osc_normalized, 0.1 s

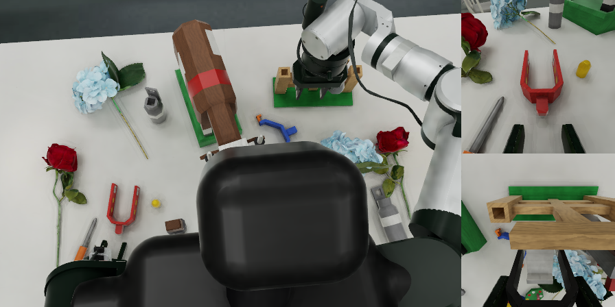R 425 -196 193, -9 1 -100, -6 -100 0, 64. L 105 305 42, 85 -16 -50, -19 -98 0, 36. Camera 60 26 1192, 22 -2 -98, -8 -100 0

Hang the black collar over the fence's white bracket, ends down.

[0.024, -0.002, -0.001, 0.002, 0.000, 0.004, 0.49, 0.000, 0.000, 0.000, 0.000, 0.000, 0.000, 0.16]
